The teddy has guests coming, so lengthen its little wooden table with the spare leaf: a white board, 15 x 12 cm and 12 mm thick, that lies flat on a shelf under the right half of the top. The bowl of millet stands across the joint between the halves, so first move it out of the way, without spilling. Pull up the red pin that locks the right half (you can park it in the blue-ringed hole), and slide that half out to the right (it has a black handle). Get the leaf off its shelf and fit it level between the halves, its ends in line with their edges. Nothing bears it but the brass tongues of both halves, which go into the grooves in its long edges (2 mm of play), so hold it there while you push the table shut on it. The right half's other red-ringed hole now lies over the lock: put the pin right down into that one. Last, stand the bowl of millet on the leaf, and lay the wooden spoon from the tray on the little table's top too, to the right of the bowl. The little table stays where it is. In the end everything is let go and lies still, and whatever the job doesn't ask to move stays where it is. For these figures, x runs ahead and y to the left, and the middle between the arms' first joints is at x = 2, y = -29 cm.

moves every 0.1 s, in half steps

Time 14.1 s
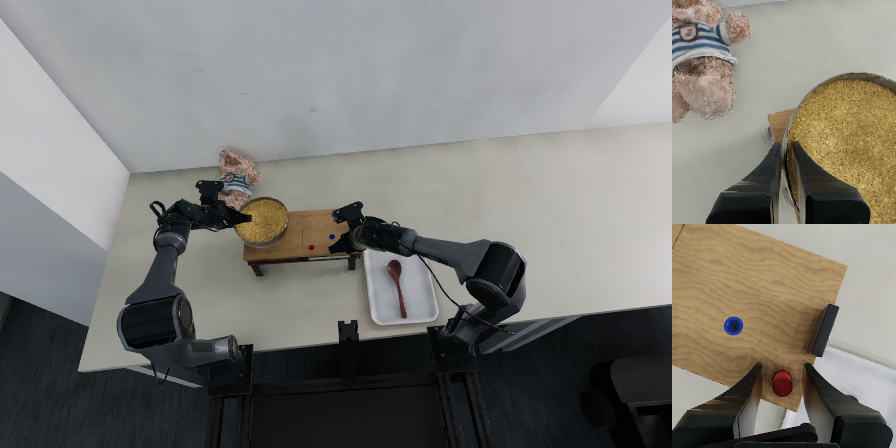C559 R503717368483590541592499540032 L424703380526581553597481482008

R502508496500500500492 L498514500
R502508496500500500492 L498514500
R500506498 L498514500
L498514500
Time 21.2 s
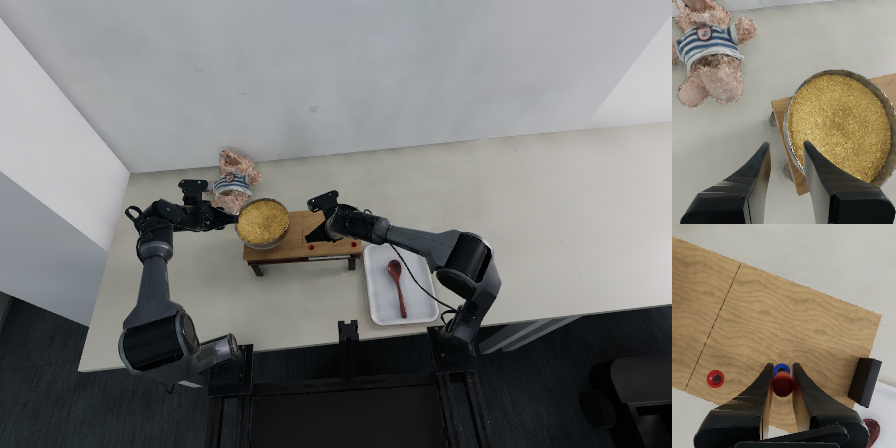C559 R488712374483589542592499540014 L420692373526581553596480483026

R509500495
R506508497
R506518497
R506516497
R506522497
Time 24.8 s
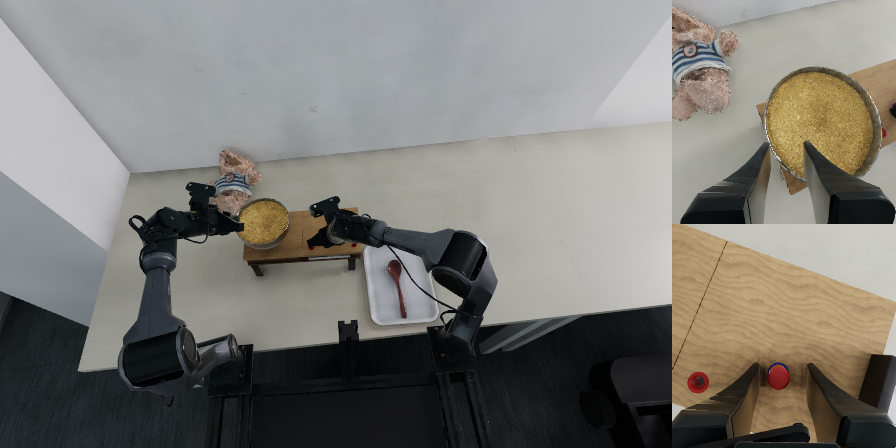C559 R490719373485590540592498539042 L426690369530577557594486469026

R493480505504498502520 L575486476533536508500
R494480503504498504540 L572488472535534510506
R495480506506498505533 L570488470535534510506
R515480510505502507529 L566490467535532510500
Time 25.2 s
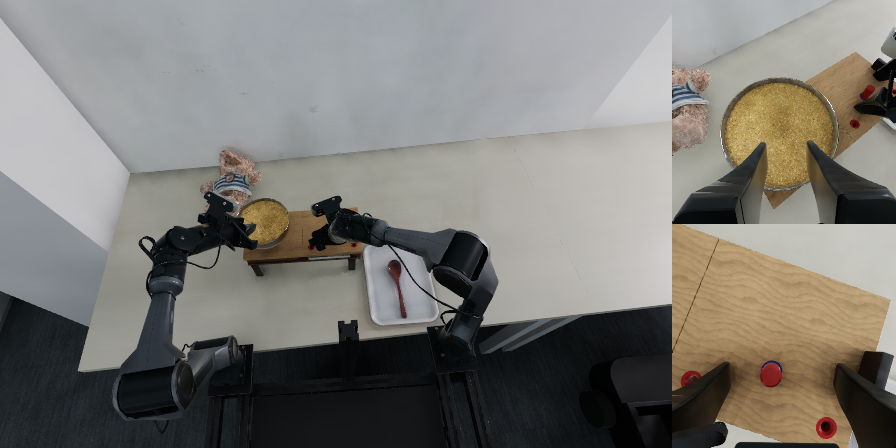C559 R491719373486591540593497538085 L437688364537568563587498451031

R535480514507508507514 L562492465535532510500
R556480521509514507506 L557496462535530508500
R575480529509520505500 L553496462535528508500
R561478529510518503500 L537498474526518505500
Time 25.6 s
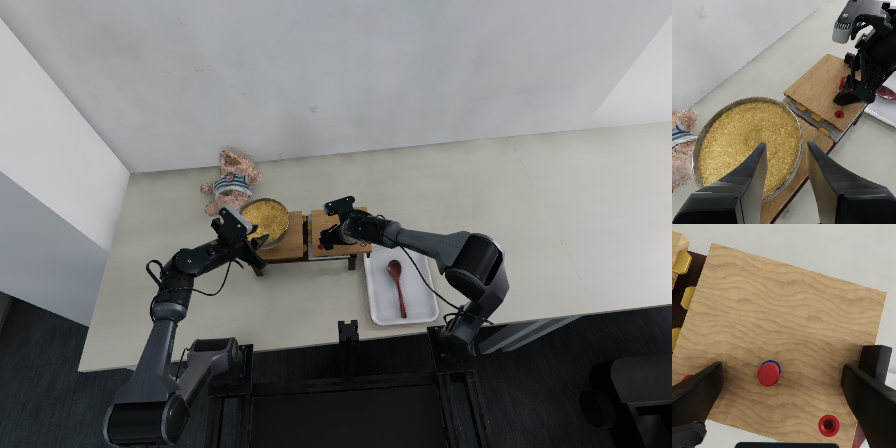C559 R499719374487590542595500531098 L447686357546557568575515436031

R565478532512518503500 L533500476527518507505
R571478534512518503500 L536502470529518507505
R559478531512516503500 L529504475523516507500
R565478532512516501500 L527506473525516507500
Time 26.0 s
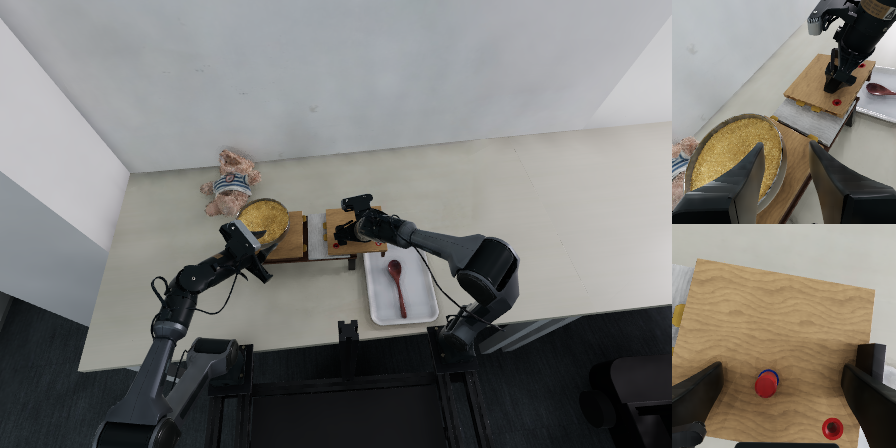C559 R510719377491589544598499521098 L453686352552548571567528431035

R573478535512518501500 L528508469529516507500
R559480531512514501500 L523508476526514505500
R563480531512514501500 L521514474527514507500
R567480530512514501500 L524516471533516510500
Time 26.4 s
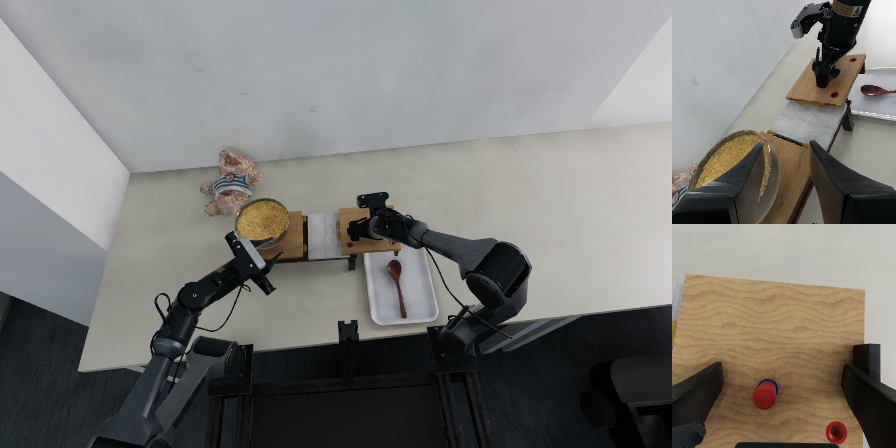C559 R519719379494588546599499513098 L456686347556539573560541431035

R569480528510514501500 L524532471536516516506
R562478525510510501500 L519542476536512522506
R544478521510504501500 L516558502525504531500
R530478518510500501500 L513568524514496538500
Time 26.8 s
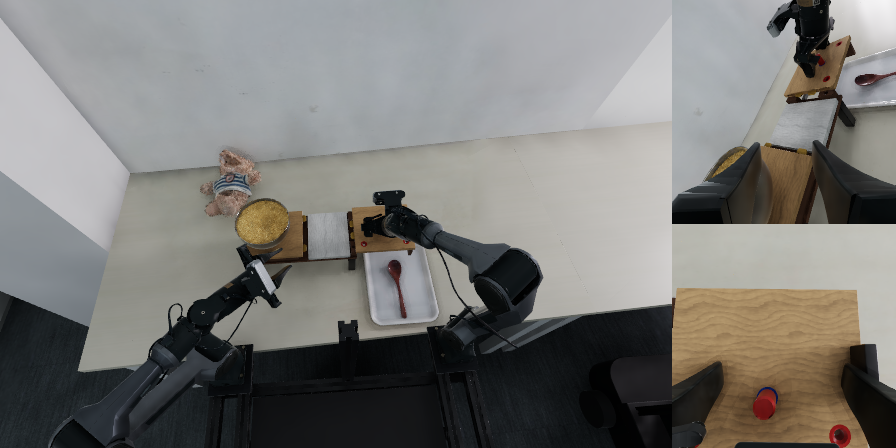C559 R529719381498588548600500505098 L462692343560532573545563436041

R516480516508498501500 L521570545505486543500
R510480515508498499500 L528570552499482546500
R510478515508500499500 L518548538498484534500
R510478515508500499500 L528536535501484530500
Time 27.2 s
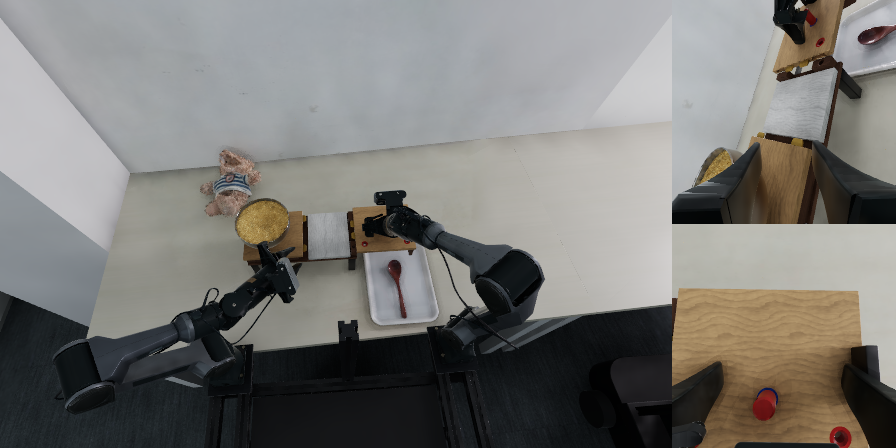C559 R529719381496587548600501506098 L466702349548543576535571438041

R510478515508500499500 L544538533500484532500
R510478515508500499500 L545532529503486529500
R509480513506500499500 L550536522507486529500
R509480513506500499500 L556538517511488529500
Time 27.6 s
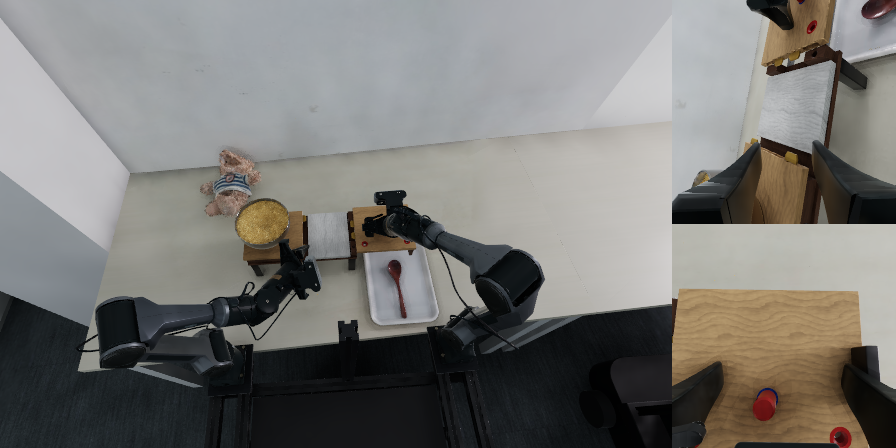C559 R529719381496587549600501506098 L476709354534550580524577441041

R509480513506500499500 L561538513513488528500
R509482511506500499500 L562540505517488526500
R509482511506500499500 L561540497521490525500
R509484511 L557538493522490521500
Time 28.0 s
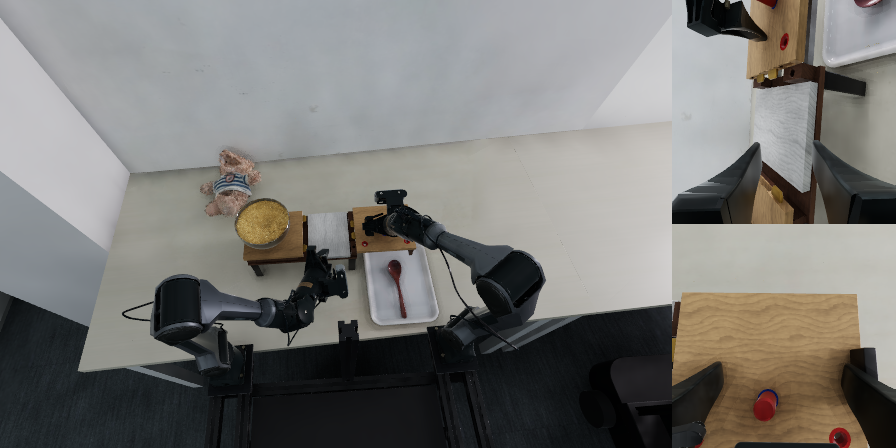C559 R529718382496587549600501506098 L487716354524547585513585450041

R509486509 L539526494517492514500
R509486509 L529522489515494510500
R509486509 L526520487515496510500
R509488509 L524520487515496508500
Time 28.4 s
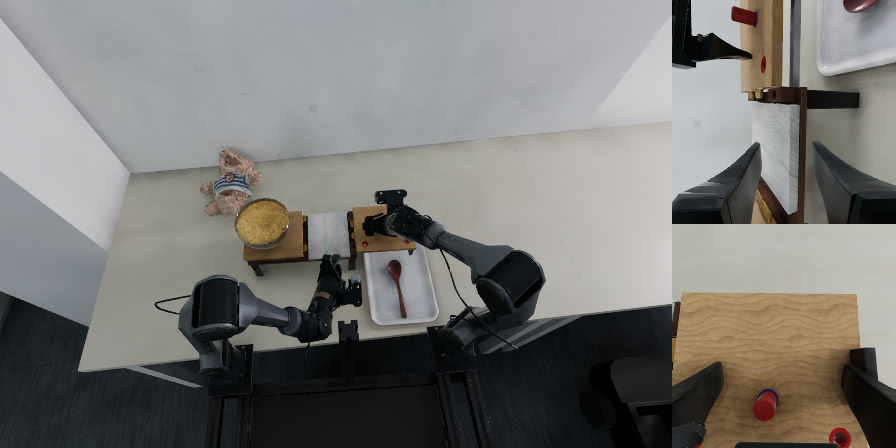C559 R529718382496587549600501506098 L494720352520541589508590457041

R509488509 L519518488513498508500
R509488509 L513514489511498505500
R509486509 L511510491509498505500
R509486509 L511508493510498503500
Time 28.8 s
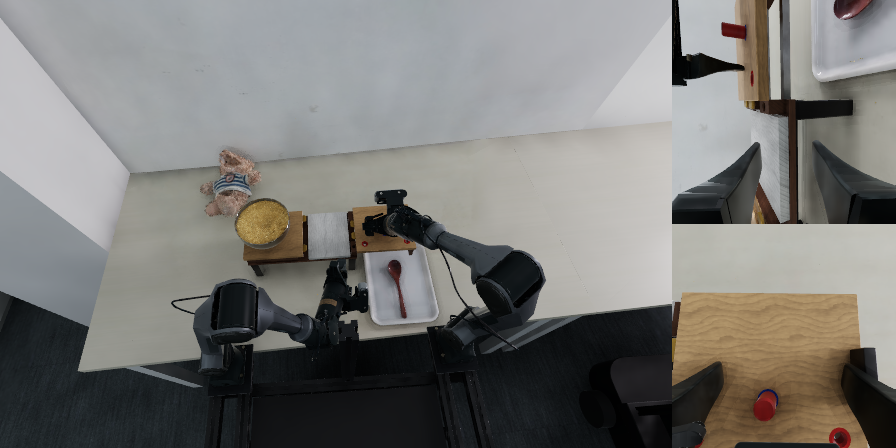C559 R529718382496587549600501506098 L497723351519538591505592461041

R509486509 L509508493510496503500
R509486509 L509510493510496503500
R509486509 L507508493510498503500
R509488509 L503504494508498503500
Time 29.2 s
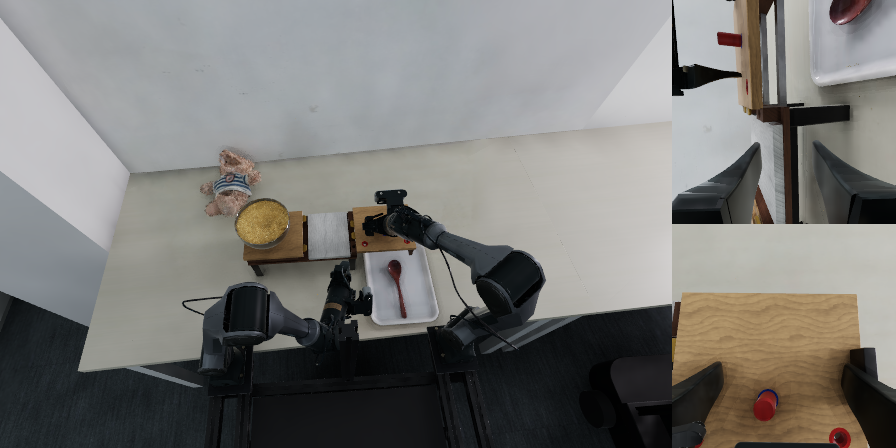C559 R529718382496587549600501506098 L499724350518535592504593464041

R509488509 L498502496
R509486509
R509486509 L496500500
R509488509 L496500500
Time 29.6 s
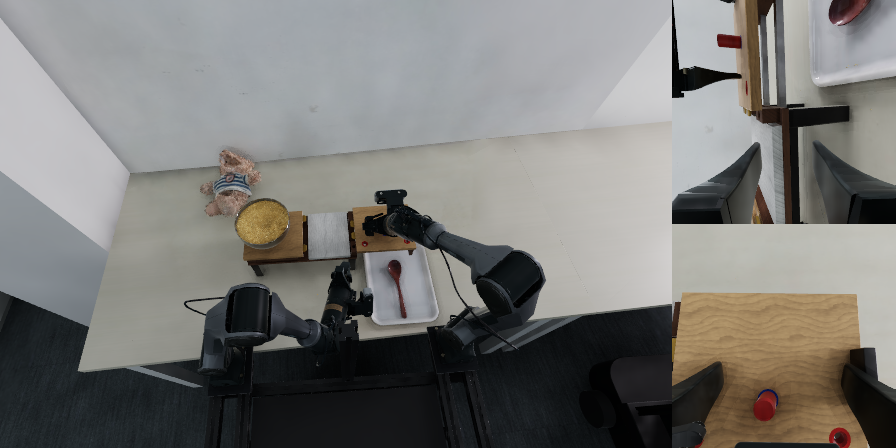C559 R529718382496587549600501506098 L499724350518534592503593465041

R509488509 L496500500
R509486509
R509486509
R509488509
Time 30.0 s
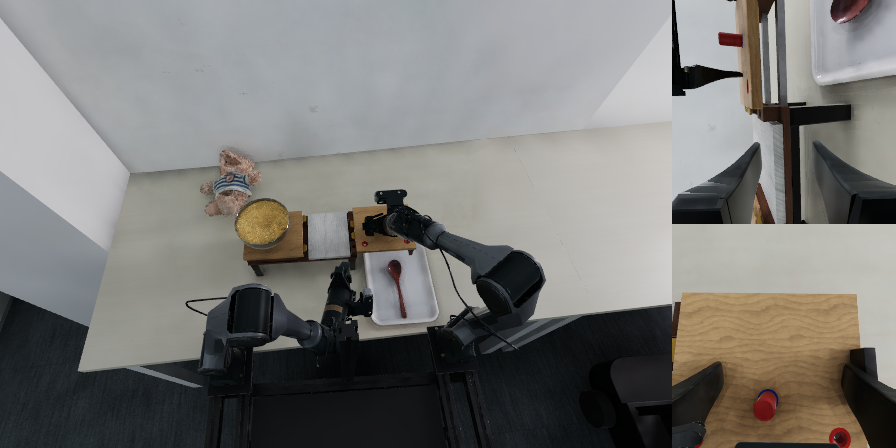C559 R529718382496587549600501506098 L499724350517533593503594466041

R509488509
R509488509
R505470511 L500500504
R499454512 L499500506
R482434516 L498500516
R465420520 L497500524504500500500
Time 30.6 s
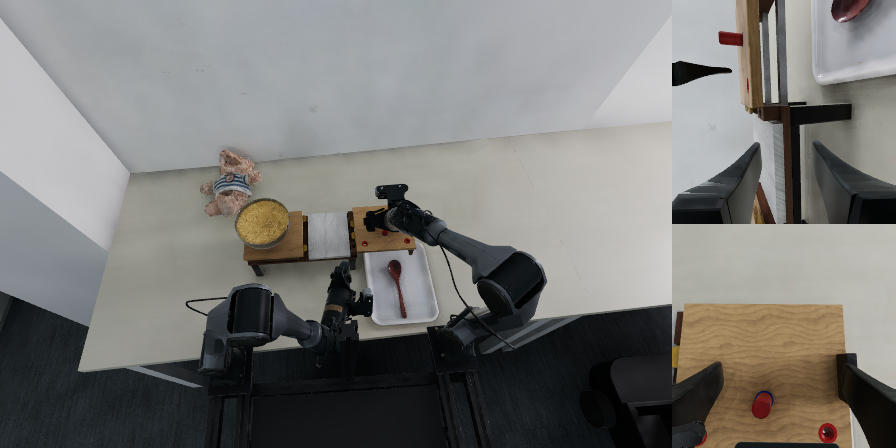C559 R531712384500587550600498504098 L499724350517532593503594466041

R460440514 L500500520
R432470514502496504487 L502500518
R408492515501496506487 L502498518
R395498518501496506493 L502498520504502502500
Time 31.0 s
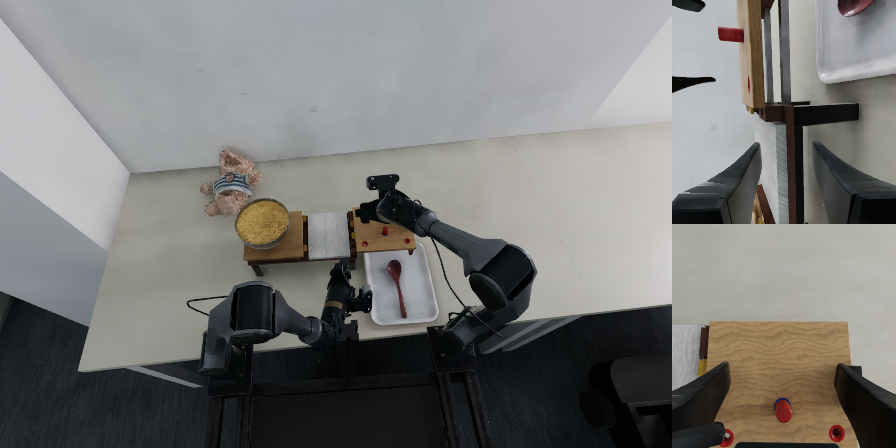C559 R525708386502587550600496504087 L499724353517531593503595468041

R393498522503498508487 L502498518
R391500522503498508488 L502498514
R389502521503498508494 L503498512
R414500514503498506500 L503498510
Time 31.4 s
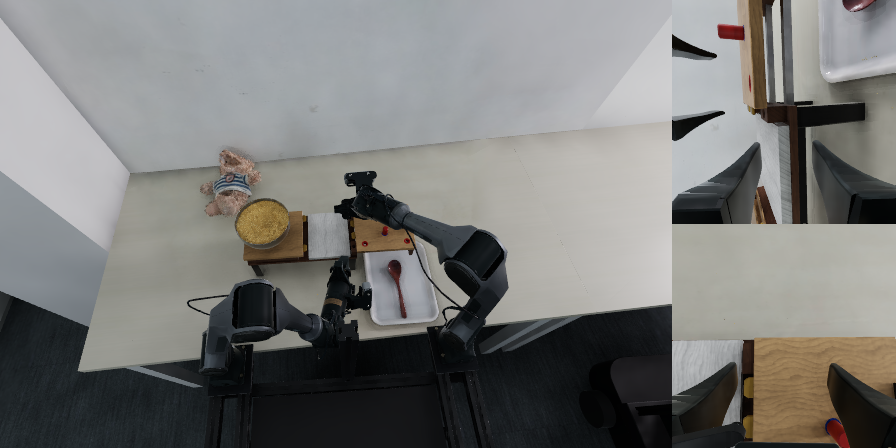C559 R510710390502587550600496504075 L498724355517531594503595469041

R414498514503498506488 L503500508
R406500515503498506488 L503500506
R393502518503498506494 L504500504
R412500510503498508500 L504500504
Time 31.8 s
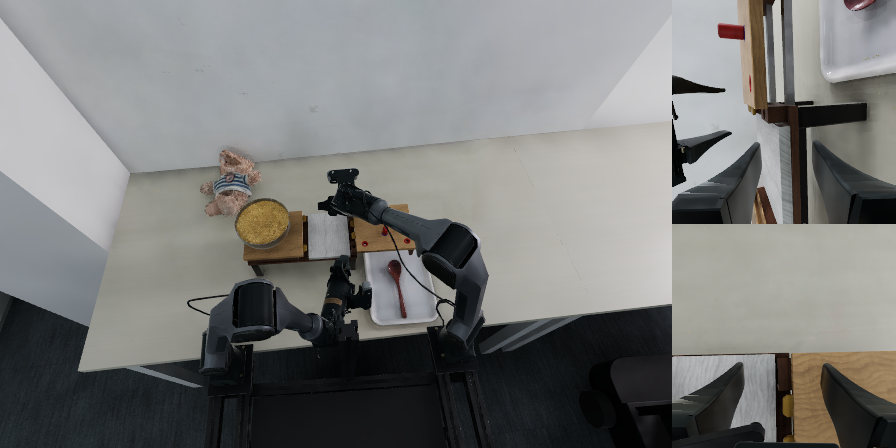C559 R499712394503587550600495503063 L498724355517530594503595469041

R414506510501498508491 L504500504
R409512518501498508491 L502500502
R418512515501496506500
R430526516501496506500
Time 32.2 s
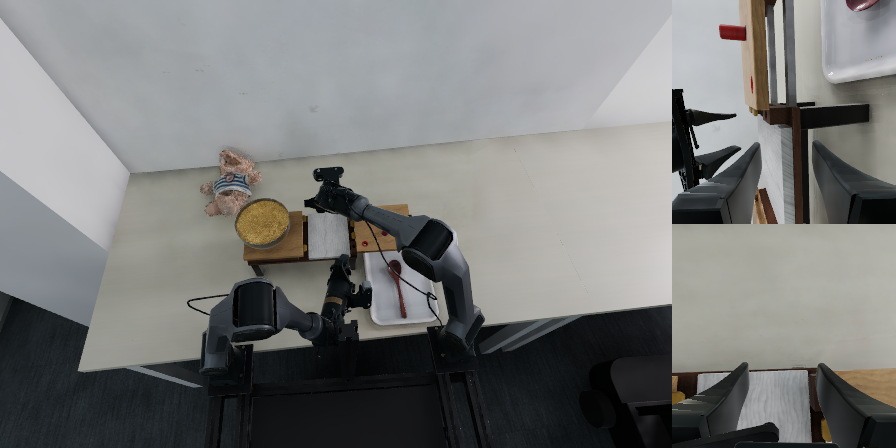C559 R491715398504586550600494502055 L499724356517530594502595469041

R439536521501496508500
R449548522501496508500
R457552523503496510500
R464546516505496511500
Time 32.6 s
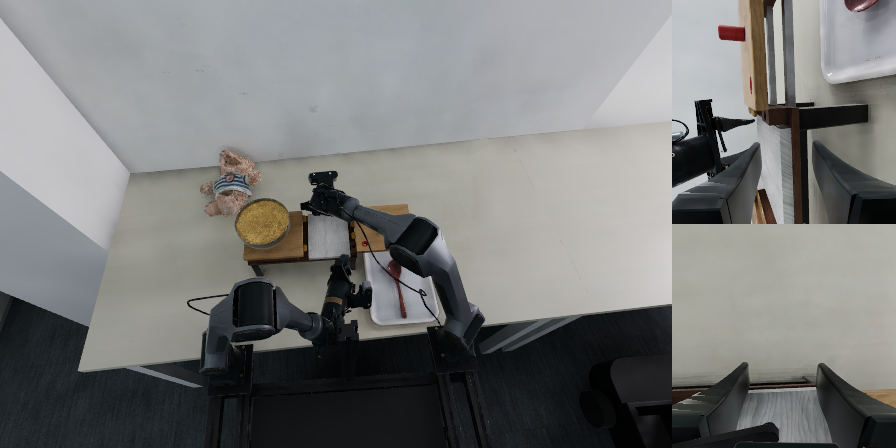C559 R488724402504587549600494503055 L499724355517530594502595469041

R467538508505496511500
R470524499503496508500
R470512497503496508500
R471506487501496508500
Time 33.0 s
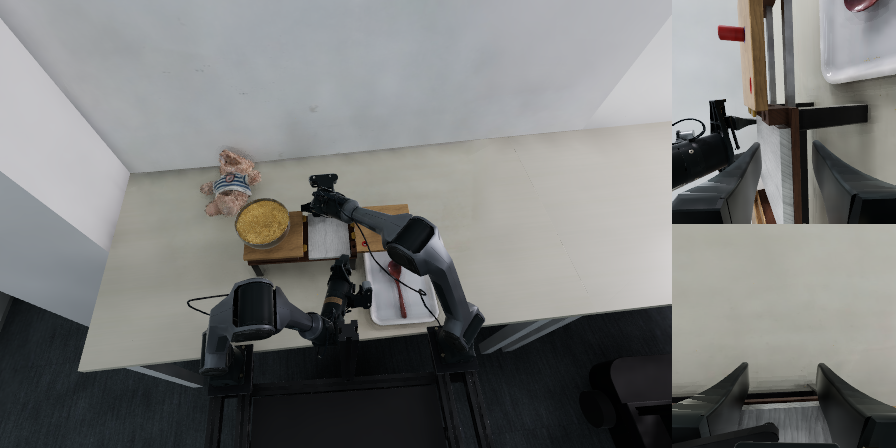C559 R487728403504586550600495502055 L499724355517530594502595469041

R472508477499496508500
R474512465495496507500
R475514453493496505500
R476514443491496505500
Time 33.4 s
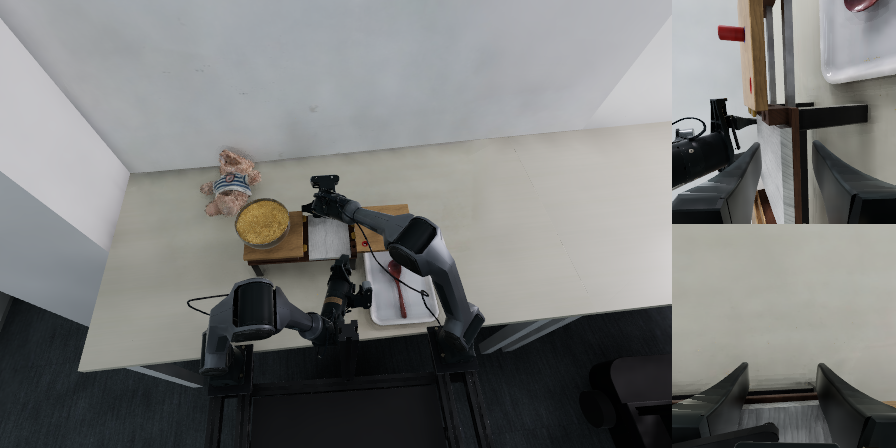C559 R488728402502586550600497501055 L499724355517530594502595469041

R475514435489494505500
R474516427487494505500
R475516423485496504500
R475516421486496502500
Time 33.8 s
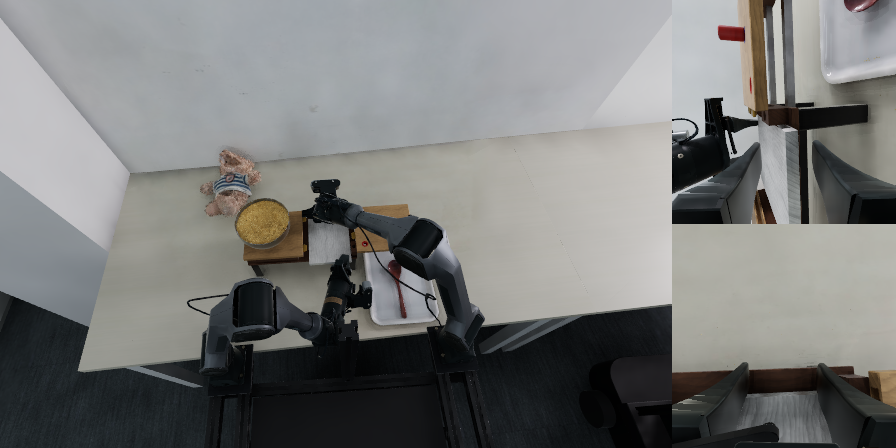C559 R488727396501587548600497502055 L499724355517530594502595469041

R476518415484496502500
R477520421484496502500
R480520431486498502500
R480522445488498503500
